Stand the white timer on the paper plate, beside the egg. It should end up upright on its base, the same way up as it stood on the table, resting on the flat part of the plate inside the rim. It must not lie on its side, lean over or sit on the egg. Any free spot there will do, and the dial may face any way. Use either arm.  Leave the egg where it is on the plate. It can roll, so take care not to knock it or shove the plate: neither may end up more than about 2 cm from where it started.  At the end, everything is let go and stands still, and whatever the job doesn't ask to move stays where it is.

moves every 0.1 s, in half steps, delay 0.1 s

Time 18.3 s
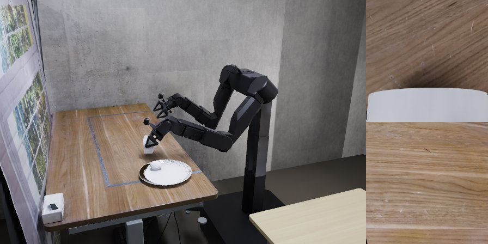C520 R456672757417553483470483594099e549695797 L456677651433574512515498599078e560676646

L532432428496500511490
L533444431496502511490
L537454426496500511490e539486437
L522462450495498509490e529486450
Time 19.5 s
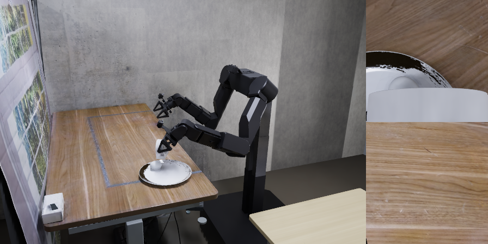C520 R456672756417553483470483594099e549695797 L477673620433572515521498598078e579670622

L521474454496500507490e531474462
L523478455498502508490e537470457
L536492436491500501490
L525494456
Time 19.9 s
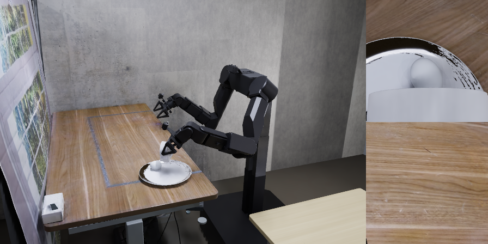C520 R456672757417553483470483594099e549695797 L482673610432571515521499598078e586668616

L513492473
L507488479498500506490
L506486477498500506490
L505484478498498506490e514484483
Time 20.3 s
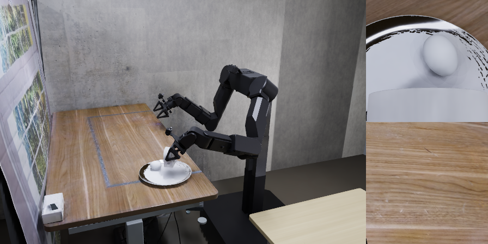C520 R456672756417553483470483594099e549695797 L485678607433572516522499597078e591666614

L502480480498498506490e512484483
L504482482494500504490
L499484491496500505490
L501486492496502505490
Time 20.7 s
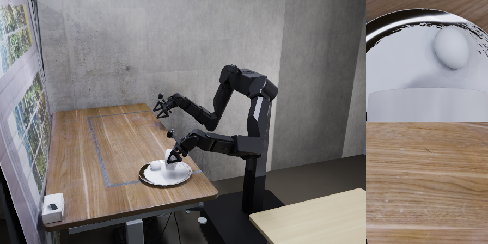C520 R456672756417553483470483594099e549695797 L487679604432571516521498598078e593665612

L499484489496502505490
L497478489496500505490
L496474494496500505490
L494472498496500505490
